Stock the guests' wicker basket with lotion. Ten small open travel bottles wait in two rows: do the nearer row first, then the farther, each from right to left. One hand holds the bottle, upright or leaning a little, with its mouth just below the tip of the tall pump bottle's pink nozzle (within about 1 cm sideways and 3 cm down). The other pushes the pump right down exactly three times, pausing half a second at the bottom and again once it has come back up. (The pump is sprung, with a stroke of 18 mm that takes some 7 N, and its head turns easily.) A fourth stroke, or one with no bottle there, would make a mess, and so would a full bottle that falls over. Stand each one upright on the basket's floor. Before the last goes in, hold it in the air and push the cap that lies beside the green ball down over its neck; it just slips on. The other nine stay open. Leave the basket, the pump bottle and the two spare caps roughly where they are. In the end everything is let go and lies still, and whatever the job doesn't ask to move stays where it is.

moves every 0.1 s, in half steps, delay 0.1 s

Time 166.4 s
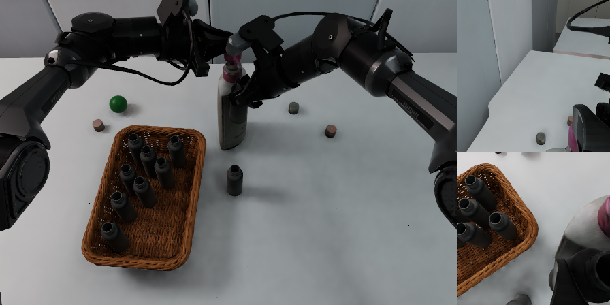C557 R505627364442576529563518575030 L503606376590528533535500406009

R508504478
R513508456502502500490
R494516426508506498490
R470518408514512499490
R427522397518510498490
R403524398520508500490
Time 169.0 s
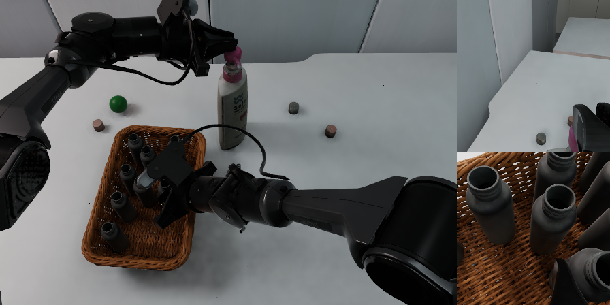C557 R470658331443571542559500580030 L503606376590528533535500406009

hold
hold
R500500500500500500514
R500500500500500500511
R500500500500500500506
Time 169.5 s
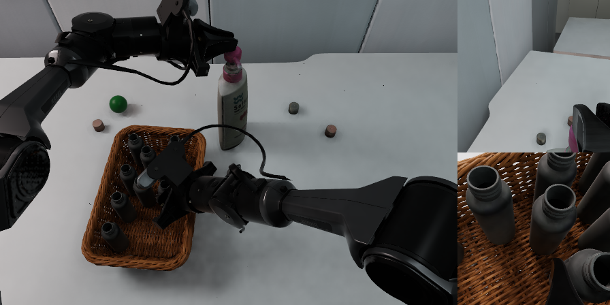C557 R470658331443571542559500580041 L503606376590528533535500406009

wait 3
R504474497
R509448492500500502500
R532420485503502504500
R553404481503504504500
R598436498503514504500
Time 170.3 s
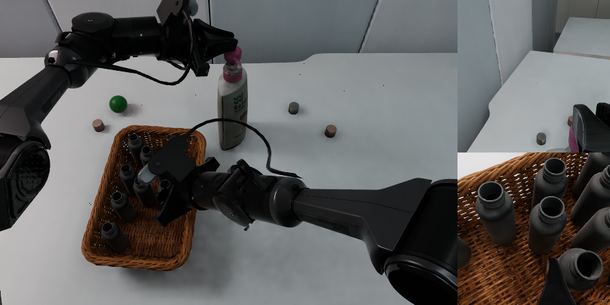C557 R474648329442569543560500580041 L503606376590528533535500406009

R633472519503522504500
R649504536503530504500
R644510541503532505500
R609504534505526505500
R580498528505520505500
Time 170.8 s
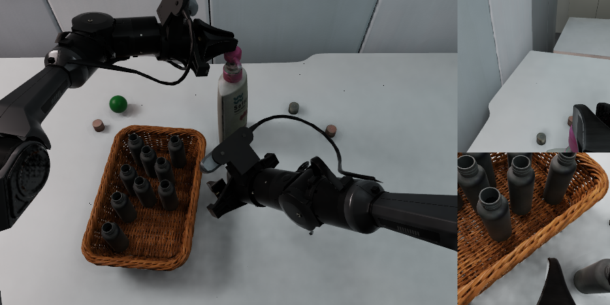C557 R502648334450568554573500568041 L503606376590528533535500406009

R543492518505510503500
R519488510505504503500
R505488505
R500488502
R502490502
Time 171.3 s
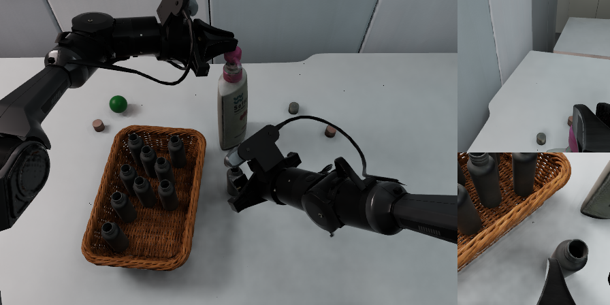C557 R506648336452567557576500565041 L503606376590528533535500406009

R502490502
R502492502
R500496502
hold
hold
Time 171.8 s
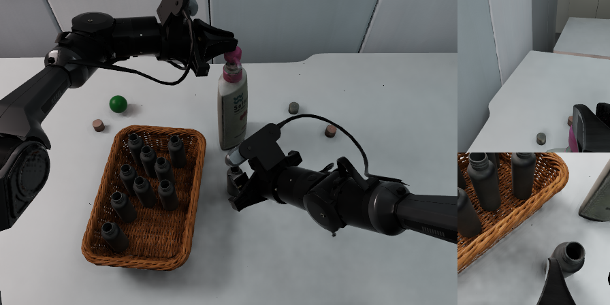C557 R506646336451566557576500565041 L503606376590528533535500406009

hold
R494520509
R487542517
R481564525
R476574530
R477566527
R482556522
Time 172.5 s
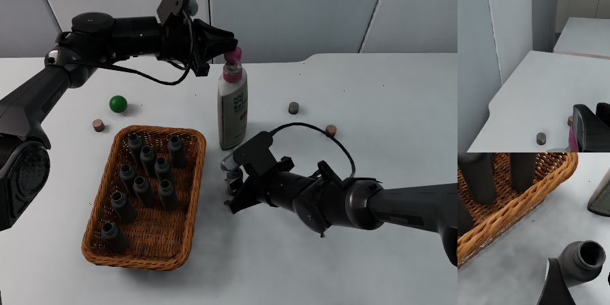C557 R504658339451566557576500565041 L503606376590528533535500406009

R489546515
R492542512
R494528509
R495514507
R495506505
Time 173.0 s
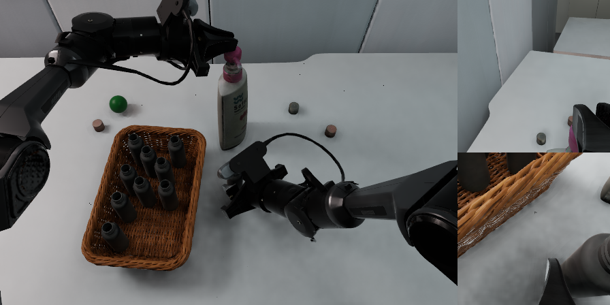C557 R503665341451566557576500565041 L503606376590528533535500406009

R495504505
R497504505
R497504505
R496504503
hold
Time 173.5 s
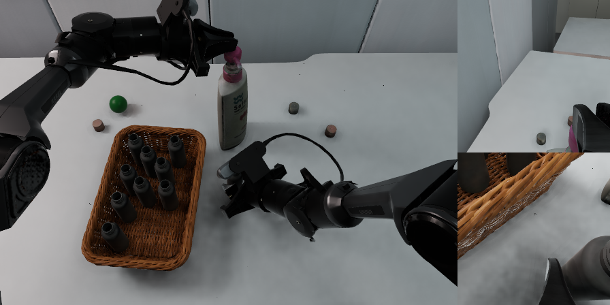C557 R502665341451566557576500565041 L503606376590528533535500406009

hold
hold
hold
hold
R500500500500502500477
R500500500500502500477
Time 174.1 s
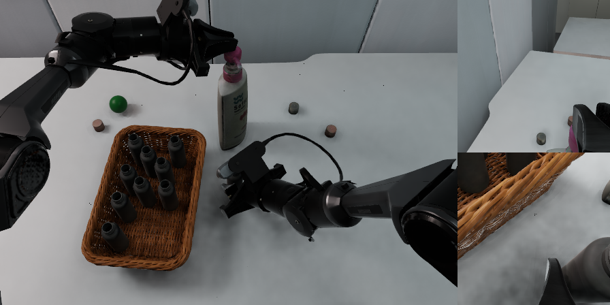C557 R502666341451566557576500565031 L503606376590528533535500406009

R500500500500500500487
R500500500500500500489
R500500500500500500489
R500500498500500500489
R503468504494506501490
R504438507489510504490
R515400532481522508490
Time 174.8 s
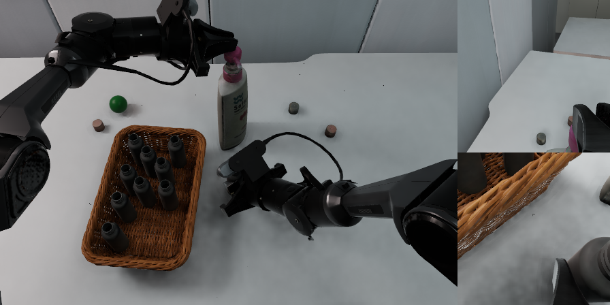C557 R503663342453567557578501563030 L503606376590528533535500406009

R526374556476532513490
R532398553480526510490
R528428535483514508490
R523452522484492503490
R513466512488484502490
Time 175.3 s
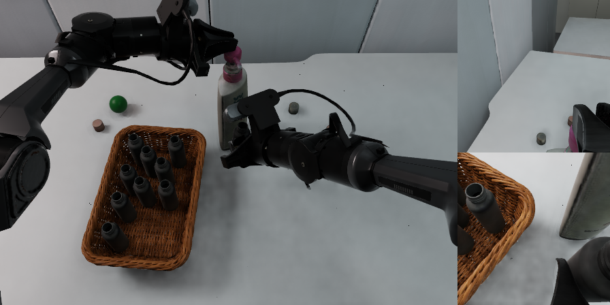C557 R507645352457571555585512551030 L503606376590528533535500406009

R506452517491470506490
R498440531491462504490
R491432543491454504490
R486448542492466502490
R482468532494478499490
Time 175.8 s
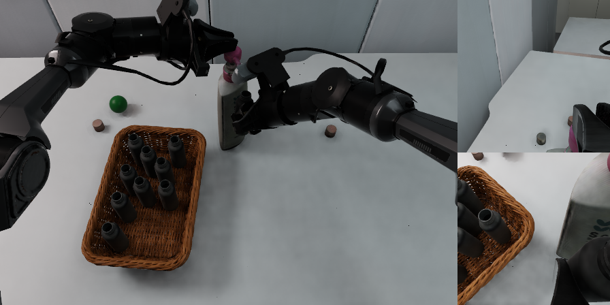C557 R506632362442571541572519567030 L503606376590528533535500406009

R489488515493488497490
R496500499493494497490
R500504492494496499490
R500504492
R500502492
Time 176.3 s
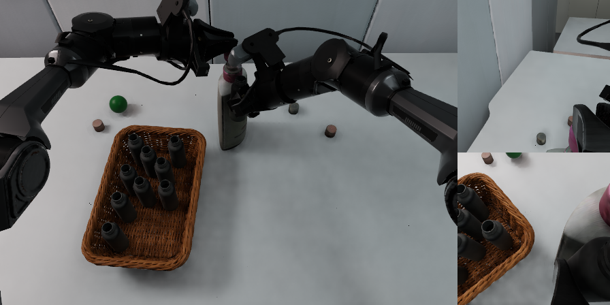C557 R504631364441572537568519571030 L503606376590528533535500406009

R501500494
R501500496
hold
hold
hold
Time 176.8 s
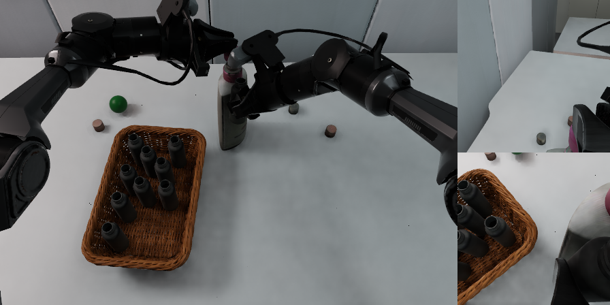C557 R504631363441573536568520571030 L503606376590528533535500406009

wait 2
L500534498496498503500
L499570496491498506500
L497594496488498509500
L498606498486498509500
L495626497482498514500
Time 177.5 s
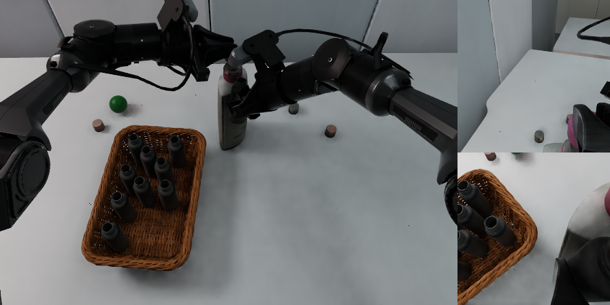C557 R504631363441572536568520571030 L503609376590527534535498406009

L493644497479498519500
L493642497479498519500
L493634497481498518500
L493626497481498518500
L493622497481498518500
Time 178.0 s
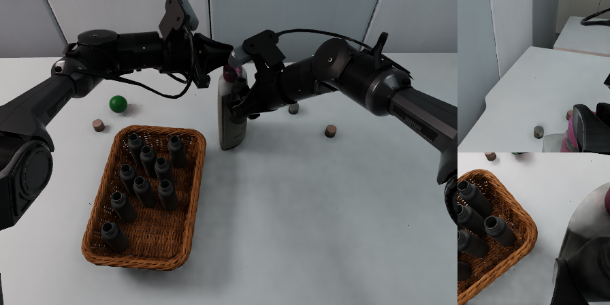C557 R504631363441572536568520571030 L503613376590527534536497407009

L493624497481500518500
L493622497481498518500
L493624495481498518500
L493626495481498518500
L497574496489500515500
L499524496496500509500
L501484496501500504500
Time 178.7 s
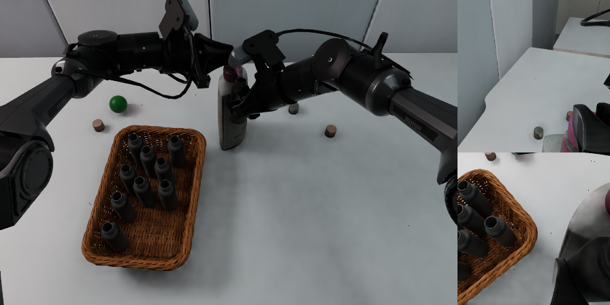C557 R504631363441572536568520571030 L503613376590527533536497407009

L505440495508502500500
L505452495506502501500
L503480495
L503500495
L504498497
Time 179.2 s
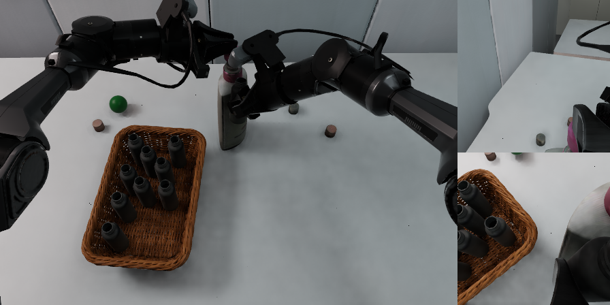C557 R504631363441572536568520571030 L503607376590527534535500406009

L504496497
L504496497
L502530498497500505500
L500564498491500508500
L496592499488500511500
L494610499486498511500
L494628499482498514500
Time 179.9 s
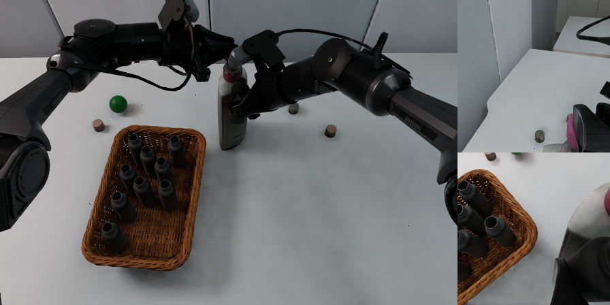C557 R504631363441572536568520571030 L504609376590527534535499406009

L492646500479498517500
L492644500479498517500
L491636498479498517500
L491628498481498516500
L491624498481498516500
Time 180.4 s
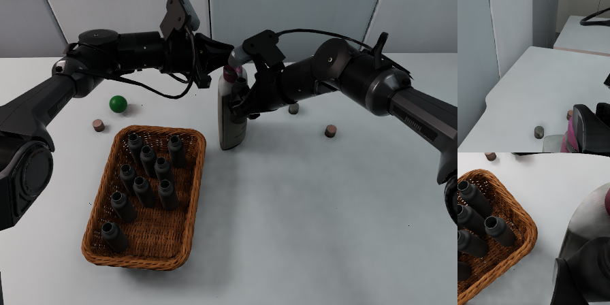C557 R504631363441572536568520571030 L504613376590528534536498407009

L491624498481498516500
L491624498481498518500
L491624496481498518500
L491624496481498518500
L493574497488500513500
L497524496496500509500
L499482496501502504500
L501440496506502501500
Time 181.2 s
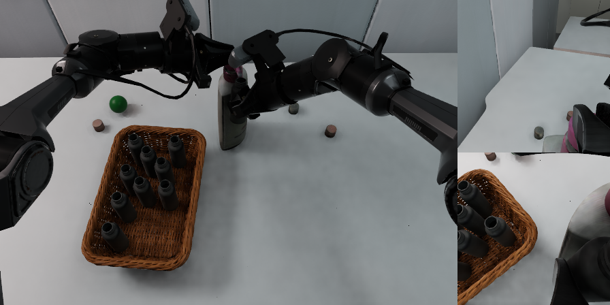C557 R504631363441572536568520571030 L504612376590528534536498407009

L501454496
L500486498
hold
hold
hold
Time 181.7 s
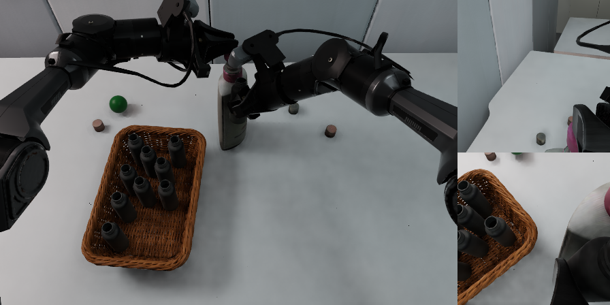C557 R504631363441572536568520571030 L504607376590528534535500406009

hold
L498534500496500503500
L496568499491500506500
L496596499488498509500
L494610499484498510500
L494626499480498512500
L491644498479498517500
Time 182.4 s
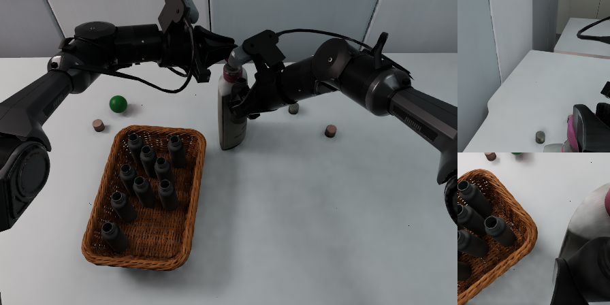C557 R504631363441572536568520571030 L504610376590527534535499406009

L491646498477498517500
L491638498479498517500
L491628498481500516500
L491624498481500516500
L491624498481500518500
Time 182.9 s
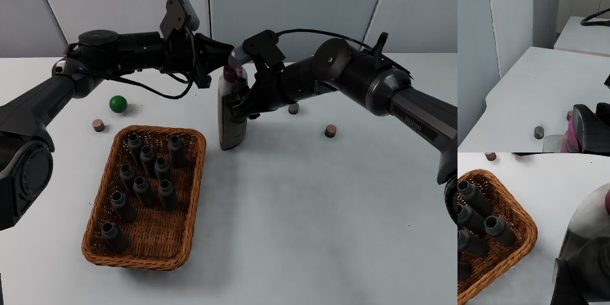C557 R504631363441572536568520571030 L504613376590527534536497407009

L491626496481500518500
L491626496481498518500
L491626496481500518500
L493576495488500513500
L497524496495500507500
L499484496501502504500
L501440496506502501500
L501454496
L500486498
L500504498
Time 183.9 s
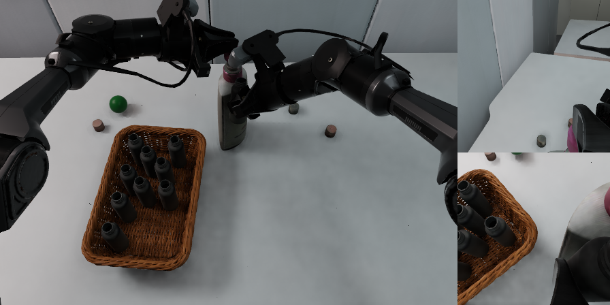C557 R504631363441572536568520571030 L504606376590527534535500406009

hold
hold
hold
R516500478 L491492496503492493500
R532500458502498498490 L478484494505486487500
R529482426506484499490 L457476491508468478500
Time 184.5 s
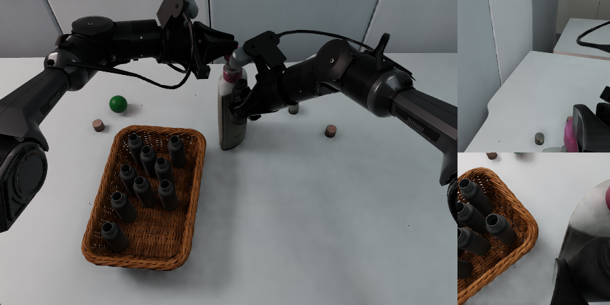C557 R506631360441573535567520571030 L503607374590526536537499407009

R517460406510470498490 L439470492510452471500
R491438391514452499490 L424486500511438475500
R475428381514440499490 L416504510508428480500
R463436371515434501490 L413522512504422491500
R457448364513430501490 L411534513498420500500
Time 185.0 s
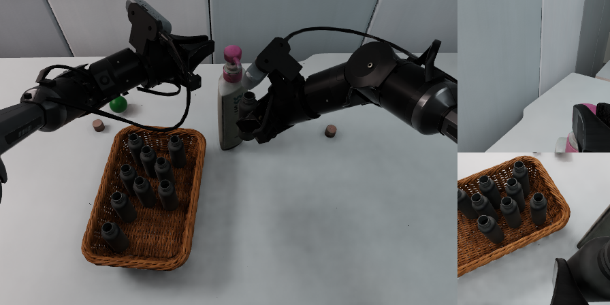C557 R506618341432569524542511590030 L489606374570512571572496430009

R457464364511432502490 L408542509488426511500
R460476369509436504490 L401548507479430519500
R463488375509440504490 L389560505464442522500
R465492381507442505490 L382570500450452523500
R473498401505452503490 L377580497439462521500
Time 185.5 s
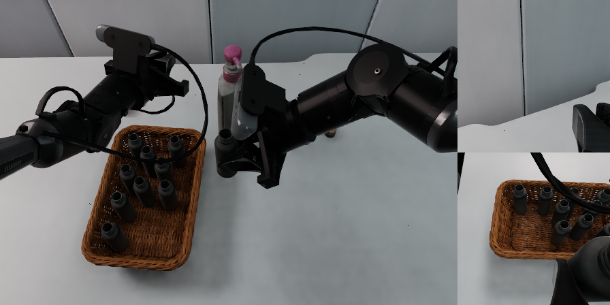C557 R497611317425566498499502600030 L471617375529533590595499469009

R479500421503464504490 L369582499434466518500
R489504449500478502490 L388564501446476514500
R494504471498490500490 L410552501459486511500
R498504482 L415566502462492512507
R499504486 L431560502470502511507
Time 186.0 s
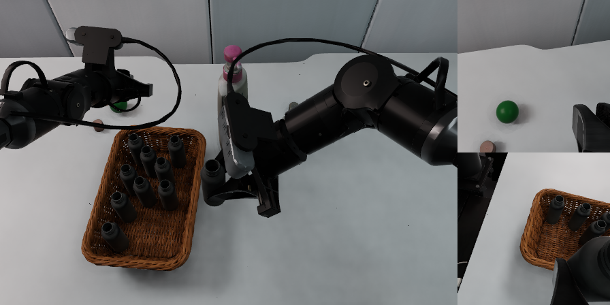C557 R494611308425565489485499599030 L449630374509566574599502486011

R499504488 L415578502463504510500
R499504488 L406588501467512509514
R500504490 L396600502469518507514
R500502492 L404596500480524502518
R501500496 L416588501489526498512
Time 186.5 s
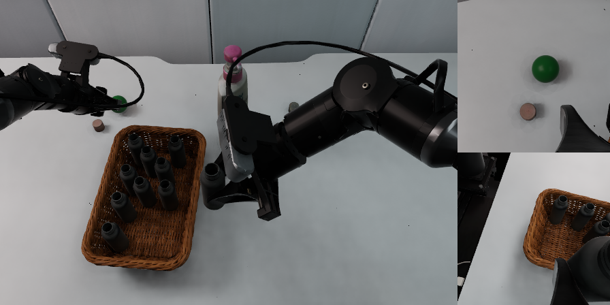C557 R494611307426566488484500599030 L431648374511582556597502477033

L437566503497520496510
L452548504501516496506
L472526504504508497500
L486512503
L494504501
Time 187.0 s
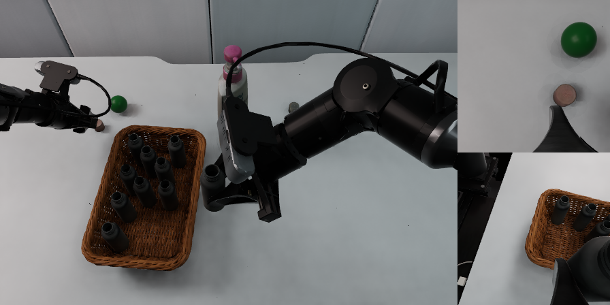C557 R494611307426565487483500599030 L422657375518582555595501468043

L496504499
L495506497
L495506497
L495506497
L495506497
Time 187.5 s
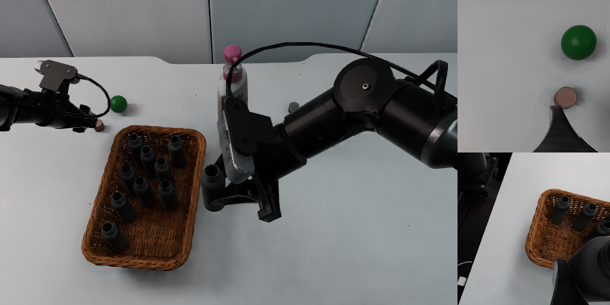C557 R494611307426565487483500599030 L422657375518581555595501467043

L497506496
L500504498
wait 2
L505524513
L510548529
L511560534
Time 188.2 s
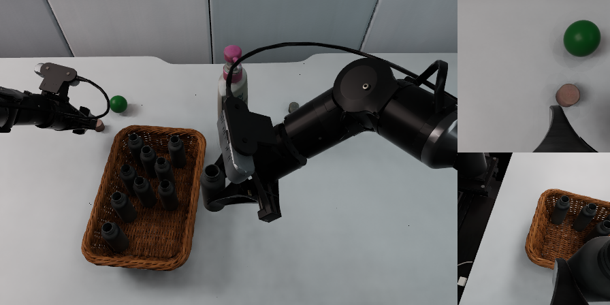C557 R494611307426565487484501599030 L422661375519582553595498468043

L509558535
L508548529
L505540523505502503500
L504520518505502503500
L503502514
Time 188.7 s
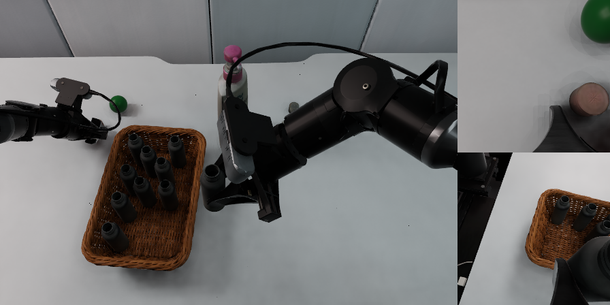C557 R494611307426565487484501599030 L422673378519583553595498468043

L503494514
L502494512
L502492512
L502492510
L502494508
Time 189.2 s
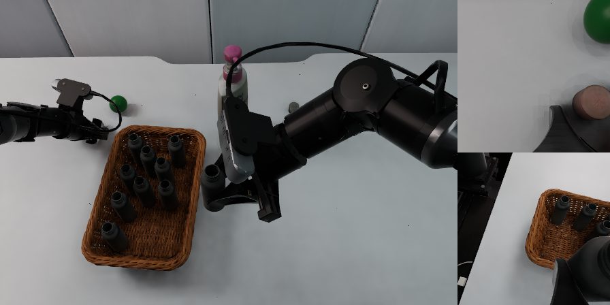C557 R494611307426565487484501599030 L423673379519582554595499468043

L503496505
L501498504
hold
hold
hold
